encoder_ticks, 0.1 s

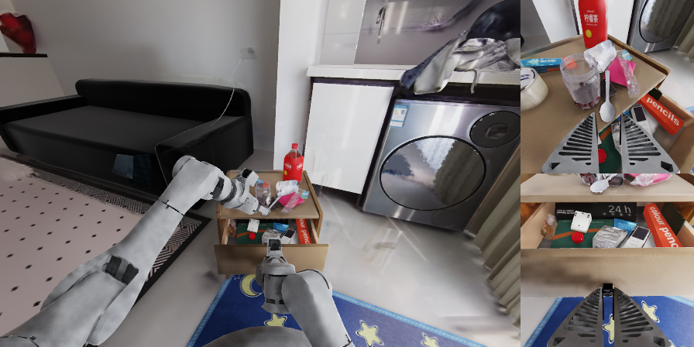R joints -55 7 -26 -112 27 -61 -48, 519 -10 220, 67 0 -75, 0 -100 0, 16. L joints 15 18 27 -97 -15 75 -22, 677 28 352, 54 -42 -73, -62 -79 0, 40. Base. Camera 37 24 879, 87 1 -50, 1 -100 0
1417,2131,1748,769,2353,1349,1499,16,2215,2254,2352,950,1872,2901,1797,40,0,0,2048

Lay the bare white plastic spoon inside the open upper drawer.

1403,2137,1746,755,2338,1344,1506,5,2205,2246,2360,963,1872,2902,1797,41,0,0,2048
